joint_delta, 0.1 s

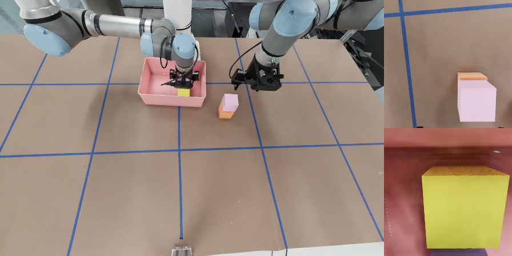R joints 17 -43 88 -95 119 82, 226 29 46, -31 2 -95, -9 -100 1, 88. L joints -44 -113 -118 -72 -124 -50, 404 277 198, -10 1 -99, -8 -100 0, 87. Camera 801 8 698, -41 7 -91, 5 100 5

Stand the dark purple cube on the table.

R500500500500500500460 L500500500500500500501
